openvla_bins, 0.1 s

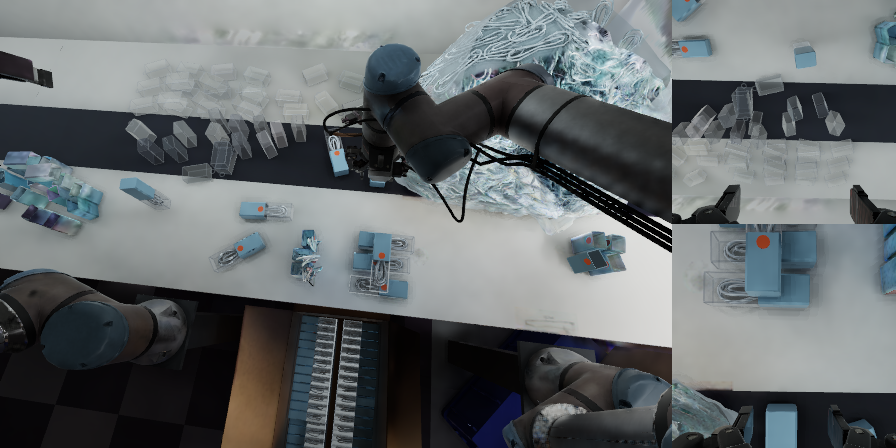R 96 -116 691, 6 31 95, -99 -10 9, 62. L -486 -226 454, 11 -18 98, -99 -9 9, 87. Camera 754, -6 -31 -95

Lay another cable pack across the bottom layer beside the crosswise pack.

131 121 140 128 128 128 182 128 128 128 128 128 128 255
